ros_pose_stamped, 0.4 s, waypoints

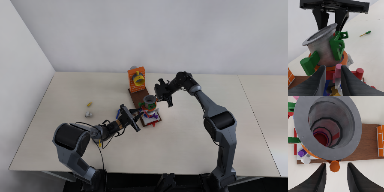R 399 -25 165, 8 48 -88, 91 33 26, 28. L 309 73 163, 64 -75 -18, -76 -59 -27, 19. Camera -117 41 929, 57 2 -82, 3 -100 0
right_pose: {position: {x: 0.3987, y: -0.0253, z: 0.1649}, orientation: {x: -0.533, y: -0.809, z: -0.227, w: 0.101}}
right_gripper: {position: 0.0276}
left_pose: {position: {x: 0.3089, y: 0.0725, z: 0.1632}, orientation: {x: 0.646, y: -0.414, z: 0.615, w: 0.183}}
left_gripper: {position: 0.0194}

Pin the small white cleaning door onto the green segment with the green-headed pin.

right_pose: {position: {x: 0.4186, y: -0.0759, z: 0.1652}, orientation: {x: -0.706, y: -0.659, z: -0.215, w: 0.147}}
right_gripper: {position: 0.0283}
left_pose: {position: {x: 0.3120, y: 0.1324, z: 0.1592}, orientation: {x: 0.649, y: -0.519, z: 0.557, w: -0.005}}
left_gripper: {position: 0.0191}
